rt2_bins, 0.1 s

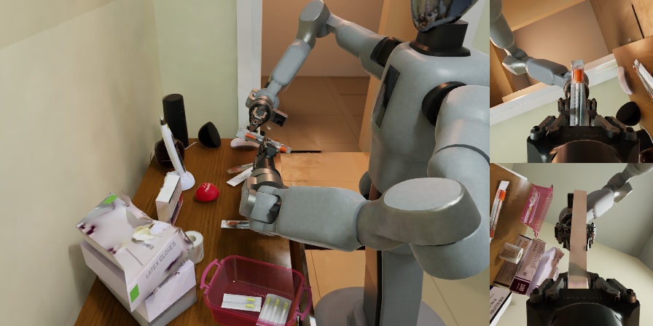R 428 -35 207, 18 98 7, -38 0 93, 29. L 388 -23 192, -1 -100 2, 37 -2 -93, 24. Camera 429 884 665, 1 -86 -51, -100 -1 0

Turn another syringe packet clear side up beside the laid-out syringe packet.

0 128 128 128 128 128 128 146 128 128 128 128 128 128 255
